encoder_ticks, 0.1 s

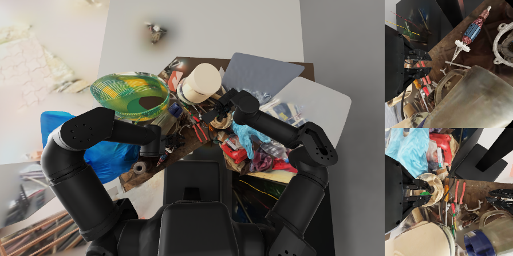R joints -85 -40 96 -97 3 18 80, 468 -125 164, -6 -1 -100, 76 65 -5, 16. L joints 63 157 28 -125 -94 -15 -10, 309 76 84, 8 -33 -94, 99 8 6, 21. Camera 263 11 967, 15 1 -99, 5 -100 0
1086,1593,3139,944,2086,2252,2963,16,2762,3839,2369,624,977,1876,1939,21

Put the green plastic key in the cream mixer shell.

1086,1593,3139,944,2086,2252,2963,0,2771,3908,2339,649,910,1852,1971,21
